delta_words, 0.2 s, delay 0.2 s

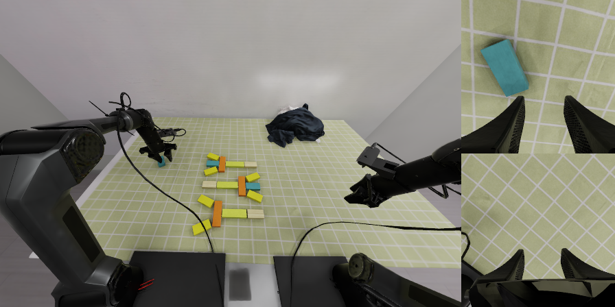R 394 387 188, -16 97 18, 76 1 65, 45. L -298 456 390, 4 100 2, 99 -4 15, 38. Camera 504, 1 73 68, 100 -1 0

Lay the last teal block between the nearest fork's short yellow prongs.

R right 0 tipaway 0 open 1 L left 23 down 4 away 2 tipnear 1 ccw 12 tipleft 1 open 1
